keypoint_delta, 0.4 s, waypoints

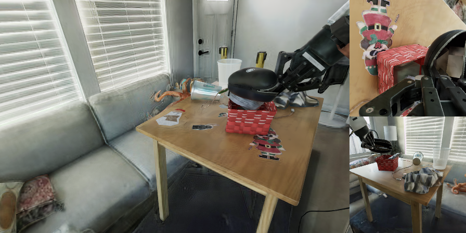R 250 184 442, -58 79 20, -77 -61 18, 6. Camera 330, -3 48 88, 100 7 0

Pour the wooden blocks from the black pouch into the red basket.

R494503489496498498505506497
